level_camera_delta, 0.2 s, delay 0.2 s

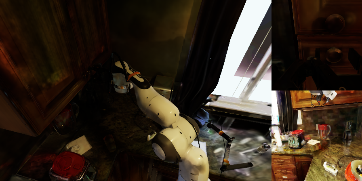R -300 479 806, -94 6 32, -6 -100 2, 55. Camera 1062, 0 62 79, 100 0 0

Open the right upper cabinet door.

R500501501499500498496
